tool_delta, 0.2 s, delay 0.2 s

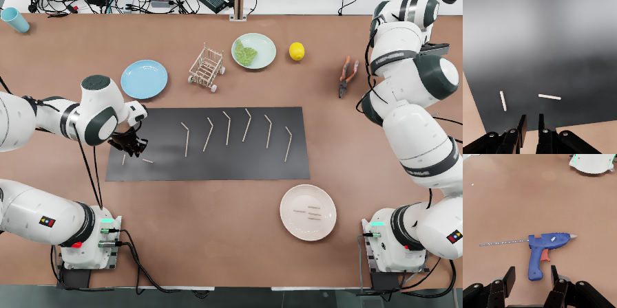R 697 924 625, 14 74 -66, -98 0 -21, 54. L -352 934 360, -3 99 -16, 99 0 -13, 20. Camera 1017, 0 93 36, 100 0 0

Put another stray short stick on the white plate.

R500500500500500500499 L497439527502500490501
